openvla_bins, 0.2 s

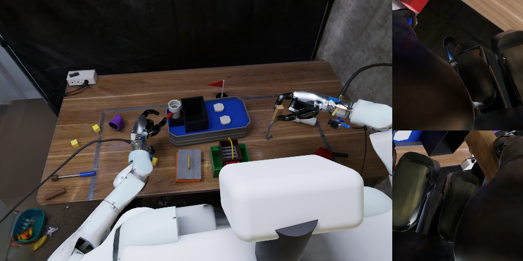R 274 -53 911, -90 38 22, 17 77 -61, 15, tips 38 -145 240, 38 -168 240, 32 -137 143, 51 -142 133, 63 -144 118. L -144 -56 1124, 65 -30 70, -75 -44 50, 34, tips -42 144 235, -43 188 235, -17 148 143, 1 155 132, 19 160 122. Camera 1039, 0 -59 -81

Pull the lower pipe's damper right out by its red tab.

132 125 129 128 128 128 0 128 128 128 128 128 128 128 128 128 128 128 128 128 128 128 131 130 129 126 122 130 93 128 128 128 128 128 128 128 128 128 128 128 128 128 128 128
